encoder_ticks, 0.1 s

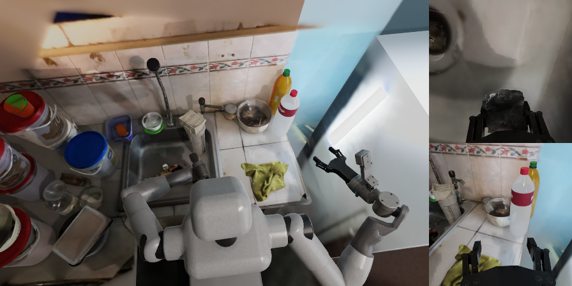R joints -48 30 89 -124 51 44 67, 262 -423 477, 89 40 -24, 41 -91 1, 72. L joints -54 28 88 -91 -137 4 75, 378 83 16, 16 5 -99, 28 -96 0, 53. Camera -101 22 1325, 48 -3 -88, -11 -99 -2
1504,2395,3066,639,2630,2549,2815,72,1431,2362,3048,1013,494,2095,2902,53

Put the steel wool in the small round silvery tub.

1504,2395,3066,639,2630,2549,2815,72,1429,2375,3047,992,503,2097,2898,50
